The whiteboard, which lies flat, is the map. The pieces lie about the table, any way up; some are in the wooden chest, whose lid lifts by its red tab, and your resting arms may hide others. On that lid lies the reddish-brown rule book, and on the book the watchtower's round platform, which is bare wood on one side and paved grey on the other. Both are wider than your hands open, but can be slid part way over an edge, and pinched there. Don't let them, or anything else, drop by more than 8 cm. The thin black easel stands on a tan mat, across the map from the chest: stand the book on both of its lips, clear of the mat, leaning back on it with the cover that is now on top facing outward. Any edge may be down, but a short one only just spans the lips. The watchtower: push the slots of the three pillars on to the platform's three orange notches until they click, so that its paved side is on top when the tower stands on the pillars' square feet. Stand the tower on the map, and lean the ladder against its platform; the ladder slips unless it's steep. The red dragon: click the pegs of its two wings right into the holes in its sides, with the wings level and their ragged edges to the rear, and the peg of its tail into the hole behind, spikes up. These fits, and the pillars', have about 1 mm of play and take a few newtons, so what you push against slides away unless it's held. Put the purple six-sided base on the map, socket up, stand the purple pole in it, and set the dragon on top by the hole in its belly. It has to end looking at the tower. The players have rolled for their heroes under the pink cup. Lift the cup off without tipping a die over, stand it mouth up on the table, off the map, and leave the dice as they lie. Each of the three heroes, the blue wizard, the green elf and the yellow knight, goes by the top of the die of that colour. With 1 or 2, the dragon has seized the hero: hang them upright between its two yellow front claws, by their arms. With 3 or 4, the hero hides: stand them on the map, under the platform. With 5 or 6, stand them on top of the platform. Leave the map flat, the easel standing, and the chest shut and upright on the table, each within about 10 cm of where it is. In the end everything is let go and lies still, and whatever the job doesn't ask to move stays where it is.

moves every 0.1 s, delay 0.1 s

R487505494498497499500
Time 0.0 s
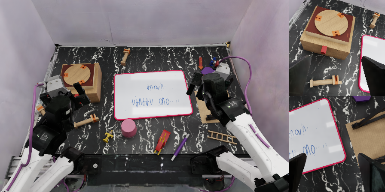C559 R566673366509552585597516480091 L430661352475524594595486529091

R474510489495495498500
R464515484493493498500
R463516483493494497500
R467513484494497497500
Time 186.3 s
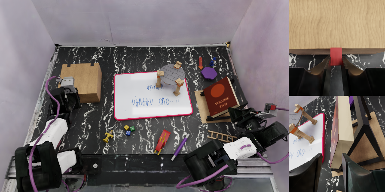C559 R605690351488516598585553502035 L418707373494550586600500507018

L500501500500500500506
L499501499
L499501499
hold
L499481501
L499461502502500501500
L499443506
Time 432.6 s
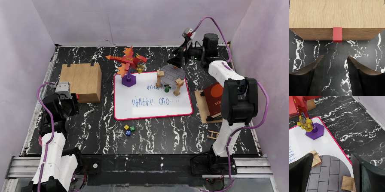C559 R537676415412522542544507589067 L418699361493550587600501507042

R536504504494508494500
R542504507493509493500
R534506505494507494500
R536511506493508494500
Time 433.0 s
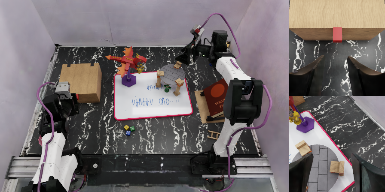C559 R548674418417528548552507585067 L418699361493550587600501507042

R536518506492508494500
R542523509491509493500
R533523508491507495500
R536528509490508495500
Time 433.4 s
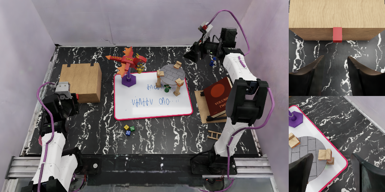C559 R558673421423534555559505580067 L418699361493550587600501507042

R536532508490508495500
R542533510490509494500
R534528507491507495500
R535530507491508495500
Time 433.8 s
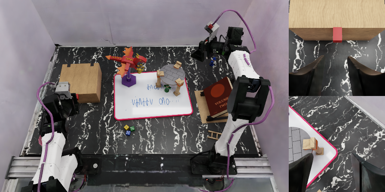C559 R569677425430540559566505575067 L418699361493550587600501507042

R534532507491508495500
R540534510491509495500
R532531507492507496500
R534534506492508496500
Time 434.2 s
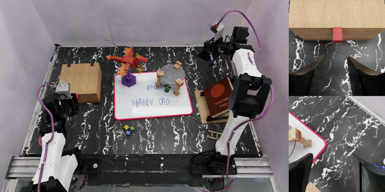C559 R581682429439547564573504568067 L418699361493550587600501507042

R533536506492507496500
R537538509492508495500
R530533508493506497500
R532537506492507497500
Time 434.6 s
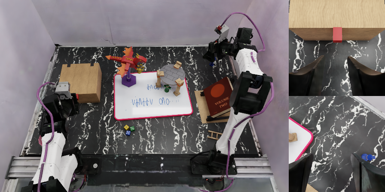C559 R589687431445552566577502563067 L418699361493550587600501507042

R531539505493507497500
R535541508493507496500
R528536505494506497500
R530537507494506496500
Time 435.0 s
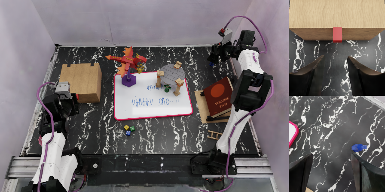C559 R598695433452557567582502558067 L418699361493550587600501507042

R527535505494506497500
R527534507495506497500
R527535505494506497500
R521530502495505498500
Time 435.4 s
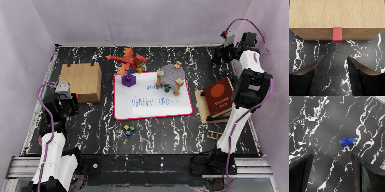C559 R605702436458560568585500553067 L418699361493550587600501507042

R514527505496503499500
R508524505497502500500
R505523508
R504524506497501500500
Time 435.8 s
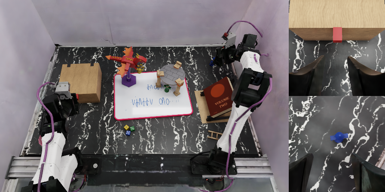C559 R609706437462563568587499550067 L418699361493550587600501507042

R503523507
R503521507
R502520507498501500500
R502520506
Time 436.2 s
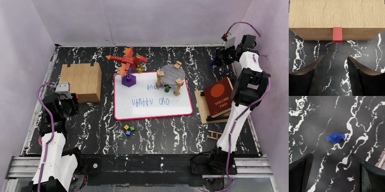C559 R610709439463564568587498549067 L418699361493550587600501507042

R501519504
R500516503
R500514502
R499513502
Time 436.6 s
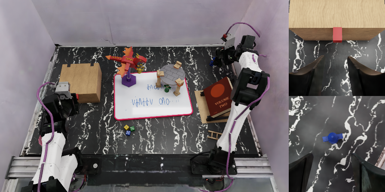C559 R611711440464564568588498548067 L418699361493550587600501507042

R499513502
R499513502
R499512501
R498509500
R498503500
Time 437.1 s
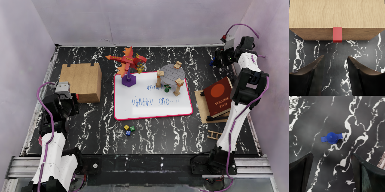C559 R611714440464565567588499548067 L418699361493550587600501507042

R499498500
R499498500
R498499499
R498499499
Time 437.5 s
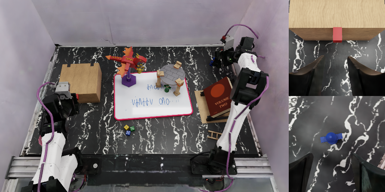C559 R611714440464565567588499548067 L418699361493550587600501507042

R498499499
R498499499
R498499499
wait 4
R496505505500502500500
R493509510500503500500
R491513514500504500500
R494515512499504499500
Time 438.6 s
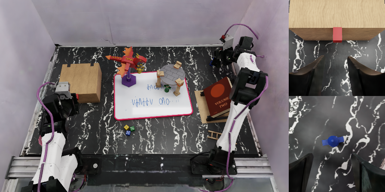C559 R609714441464564568588500548067 L418699361493550587600501507042

R499518511499504499500
R503517510499504499500
R506512512500503498500
R506508512500503498500
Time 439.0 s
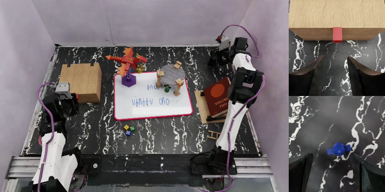C559 R606718443464565567588501547067 L418699361493550587600501507042

R504507512501502498500
R502509510500502498500
R502510507
R503510508500502498500
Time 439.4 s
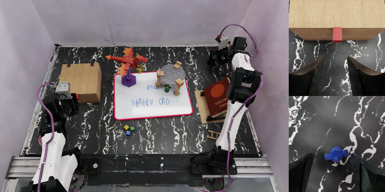C559 R606719446464564568589501546067 L418699361493550587600501507042

R504509507500502498500
R505507507500502498500
R506506507500502498500
R505505506500502498500
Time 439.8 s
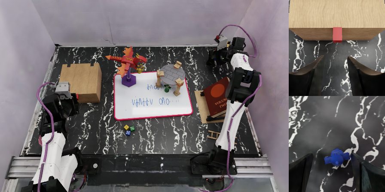C559 R605720447464564568589501546067 L418699361493550587600501507042

R505505504500502498500
R505506503499502498500
R505506503499502498500
R504505503
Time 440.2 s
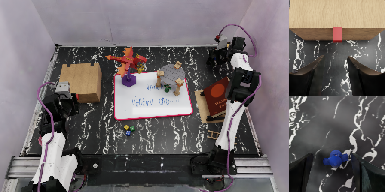C559 R606720447464564568589500546067 L418699361493550587600501507042

R503505501
R501503499
hold
hold
